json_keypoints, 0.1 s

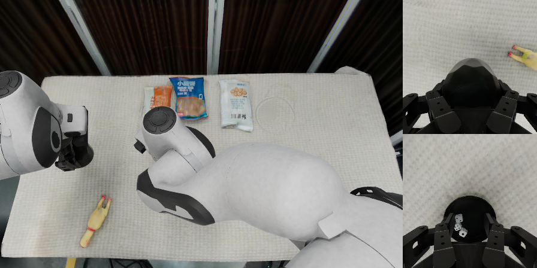R 464 139 35, 0 0 -100, 85 -53 0, 43. L 449 395 138, -1 0 -100, -97 -26 1, 68. Camera 216 33 883, 40 3 -92, 11 -99 1
{"right": {"points": [464.2, 139.0, 155.2, 436.8, 155.7, 35.3, 490.5, 121.8, 35.1]}, "left": {"points": [449.8, 395.8, 257.6, 406.7, 384.0, 137.9, 491.1, 406.8, 137.3]}}

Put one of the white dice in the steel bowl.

{"right": {"points": [466.4, 140.3, 150.3, 438.6, 158.2, 30.6, 492.7, 125.2, 29.9]}, "left": {"points": [449.4, 395.8, 257.5, 413.5, 385.9, 137.7, 484.0, 404.9, 137.3]}}
